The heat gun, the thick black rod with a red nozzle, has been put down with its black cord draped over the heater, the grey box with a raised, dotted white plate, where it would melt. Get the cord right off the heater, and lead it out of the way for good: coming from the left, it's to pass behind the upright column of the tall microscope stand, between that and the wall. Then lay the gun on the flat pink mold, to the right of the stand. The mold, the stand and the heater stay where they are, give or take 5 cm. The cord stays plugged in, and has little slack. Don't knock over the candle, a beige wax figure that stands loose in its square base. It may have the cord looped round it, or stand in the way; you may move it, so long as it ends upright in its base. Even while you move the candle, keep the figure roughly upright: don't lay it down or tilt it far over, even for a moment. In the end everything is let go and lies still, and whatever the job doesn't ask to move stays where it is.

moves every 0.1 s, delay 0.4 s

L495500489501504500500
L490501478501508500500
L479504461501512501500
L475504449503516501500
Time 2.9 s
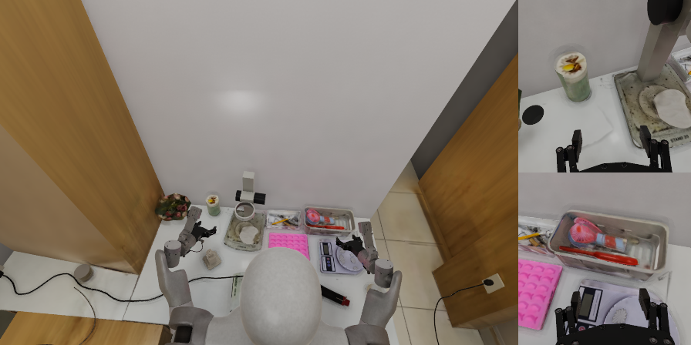C549 R602771382483557580598502519071e585765261 L448770397532556576593497463070e445766278

L471511444503518501500e460478452
L472518444502519500500e458473456
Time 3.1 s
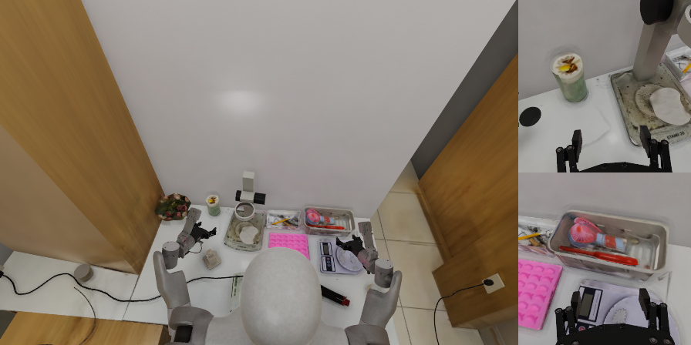C549 R602771382483557580598502519071e585765261 L446770393537555575590497457070e443765275

L480540455500518501500
L491555470501517499500
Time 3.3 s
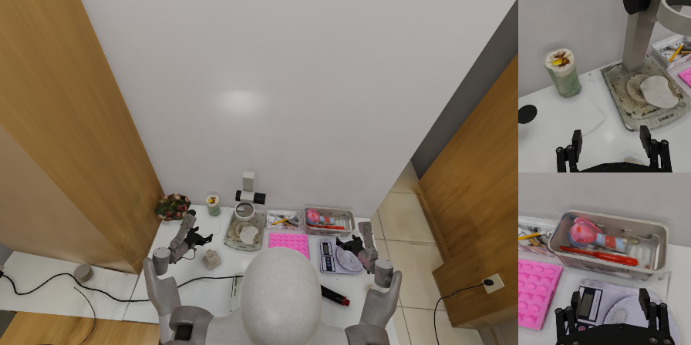C549 R602771382483557580598502519071e585765261 L443769383547552571584499446070e437763267

L501553483500514497500e482491501
L503547493500510498500e480490506
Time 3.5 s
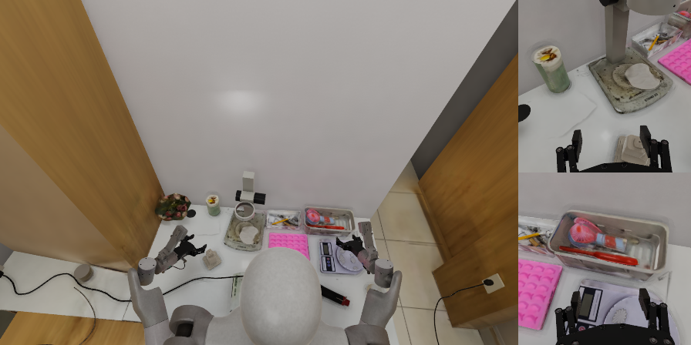C549 R602771382483557580598502519071e585765261 L438772372558550565575500433070e430759260

L503536495499507499500
L503524497500504499500
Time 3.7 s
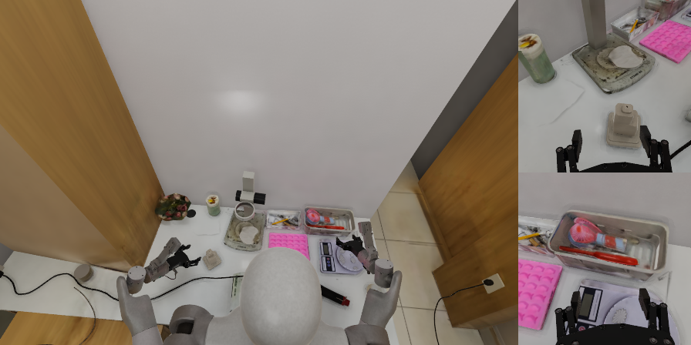C549 R602771382483557580598502519071e585765261 L436783365566549557565501424070e426756257

L501510499e490494503
L500504500e490493500
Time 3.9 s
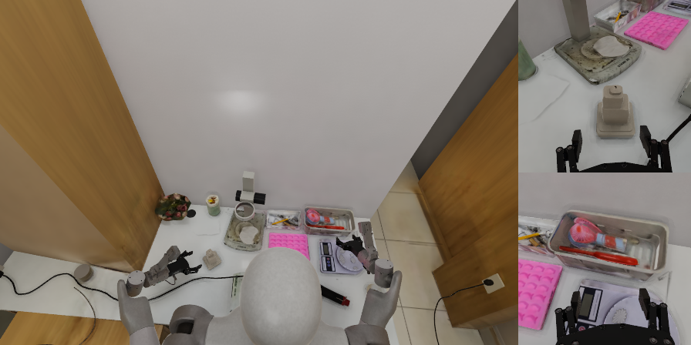C549 R602771382483557580598502519071e585765261 L437792364571548553559501419070e423755258

L499503498
hold
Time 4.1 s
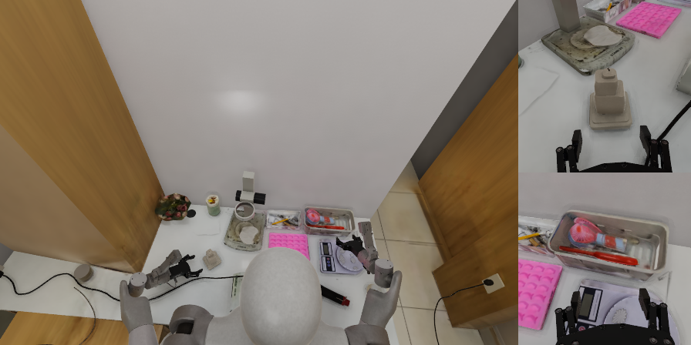C549 R602771382483557580598502519071e585765261 L437797363573547550557501418070e421754259

hold
hold
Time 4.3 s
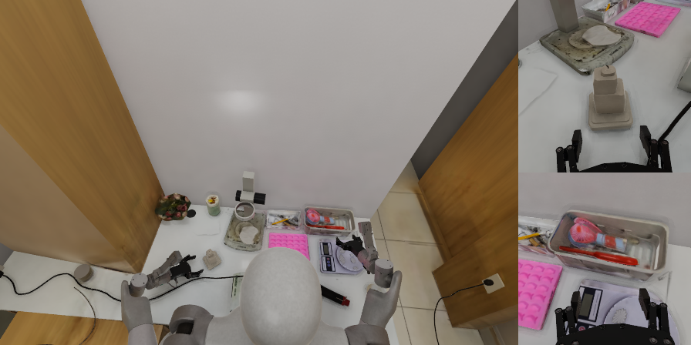C549 R602771382483557580598502519071e585765261 L437798363573547550556501417070e420753259

L508503505
L517506511499501500500
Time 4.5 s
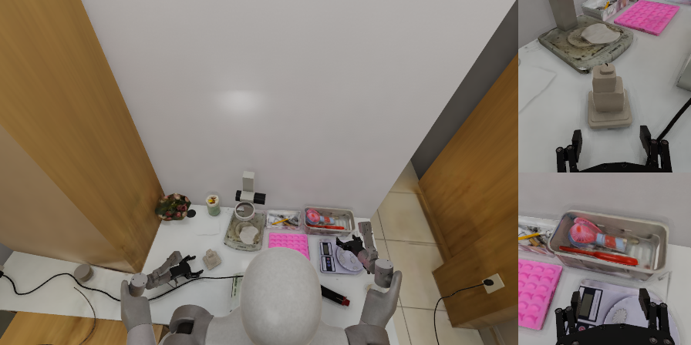C549 R602771382483557580598502519071e585765261 L437798363573547550556501417070e419753259

L528507518e493499511
L533508523e492498514
L527511515
L519510511
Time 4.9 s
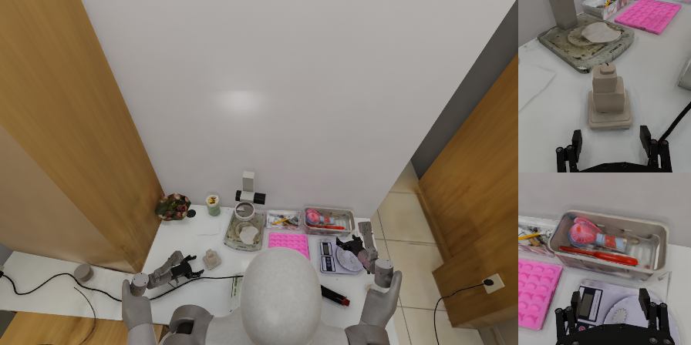C549 R602771382483557580598502519071e585765261 L440800365573548549556500417070e419753260

L509510506
L504508502e492496505
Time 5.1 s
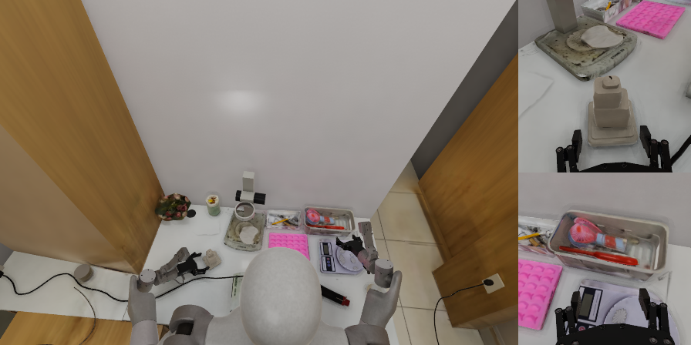C549 R602771382483557580598502519071e585765261 L447802370573547550556500417070e418753263

L501505501500500500481e491494502
L499503498500501500481
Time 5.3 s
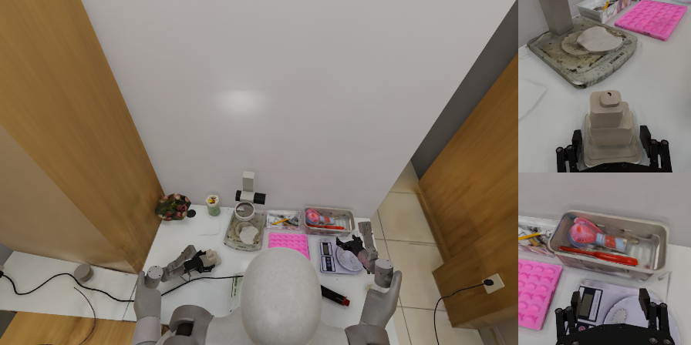C549 R602771382483557580598502519071e585765261 L450804372573548549556500417070e419754265

L500501499500501500486
L500501500500500500486
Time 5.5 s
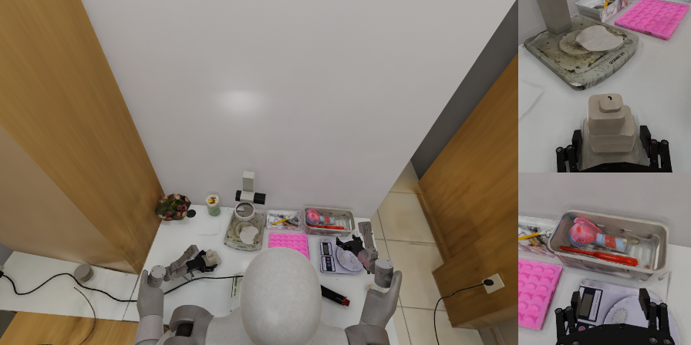C549 R602771382483557580598502519071e585765261 L452805373573546550556500417070e418753266

L500501500500500500486
L500496500
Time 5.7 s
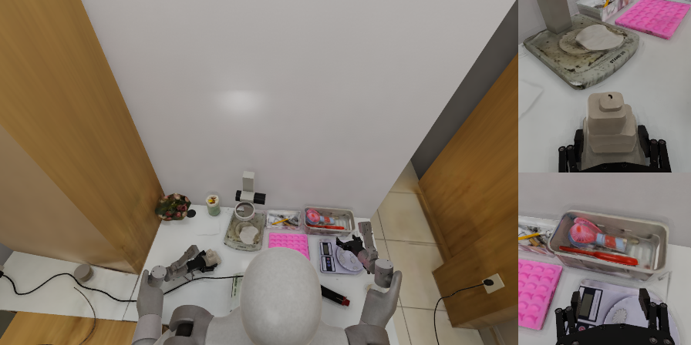C549 R602771382483557580598502519071e585765261 L451806373574547549555500417066e417753266

L500491500
L500488500
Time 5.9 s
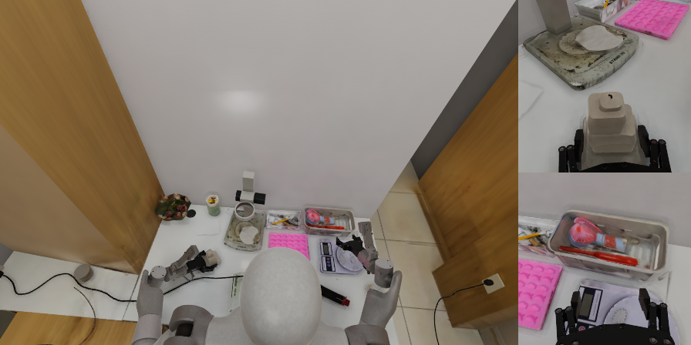C549 R602771382483557580598502519071e585765261 L451806373574547549555500417066e417753266

L500487501e489491498
L500491501e490492499
L500497499
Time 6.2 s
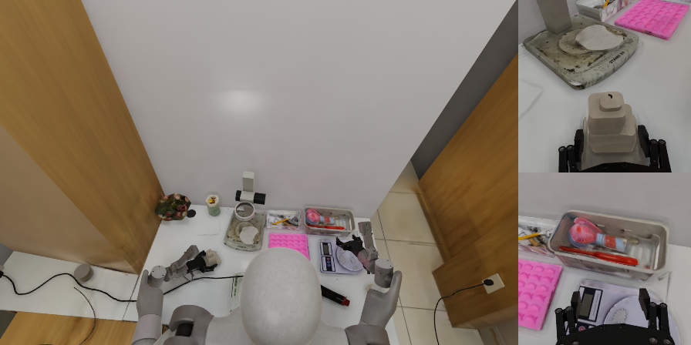C549 R602771382483557580598502519071e585765261 L451805372573547549555500417066e417752266

L501498500
L501497501
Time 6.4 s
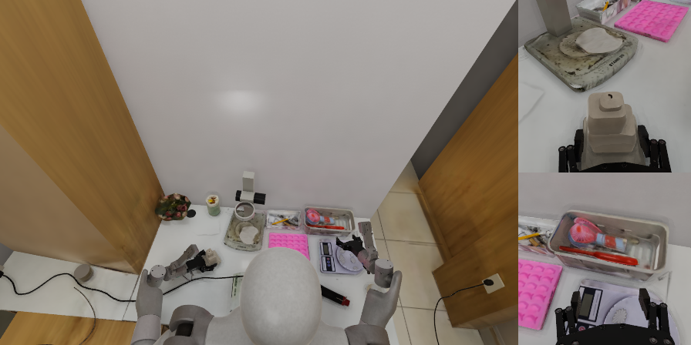C549 R602771382483557580598502519071e585765261 L451802373574546549556500417066e415751265

L501497501
L501497501
